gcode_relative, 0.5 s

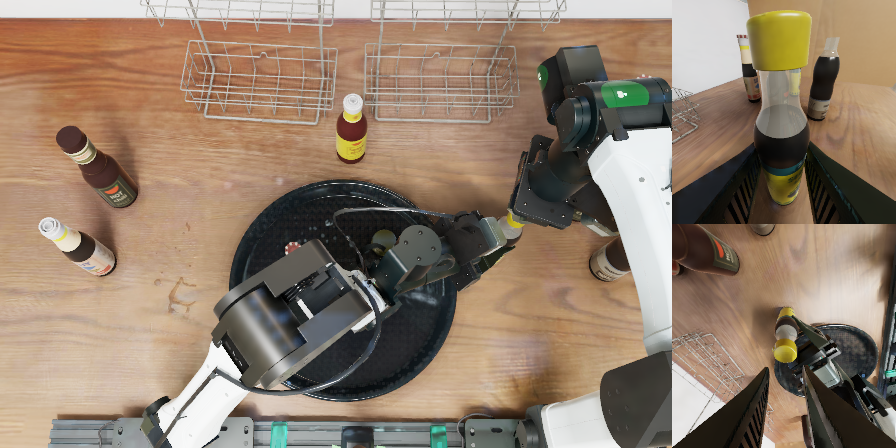R 297 -212 213, 3 4 -100, -94 33 -1, 34. L 294 -213 93, 37 -91 -18, -93 -38 -1, 41. Camera 28 30 896, 34 1 -94, 0 -100 0

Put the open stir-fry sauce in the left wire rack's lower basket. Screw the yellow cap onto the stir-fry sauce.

T1 G91 G1 X-23.0 Y-45.3 Z36.0 A-12.7 B-11.4 C31.1 S33.8
T2 G91 G1 X-1.3 Y1.2 Z34.5 A1.0 B1.0 C-0.3 S0.0
